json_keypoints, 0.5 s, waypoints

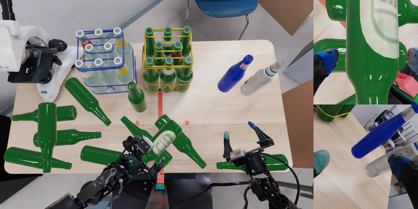R 241 -271 165, 95 25 -19, 32 -66 69, 85. L 178 26 100, 39 -56 -73, -70 -70 17, 92. Camera 155 -4 873, 25 2 -97, -1 -100 -2
{"right": {"points": [126.8, -301.3, 188.4, 224.0, -236.3, 129.1, 257.2, -305.3, 201.3]}, "left": {"points": [130.5, 93.7, 187.3, 138.9, -13.0, 109.5, 216.5, 65.0, 90.9]}}

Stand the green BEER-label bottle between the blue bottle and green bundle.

{"right": {"points": [65.6, -274.3, 197.9, 148.2, -200.9, 127.3, 189.1, -235.4, 218.3]}, "left": {"points": [130.7, 93.8, 187.4, 138.7, -13.4, 109.8, 217.1, 65.5, 91.0]}}
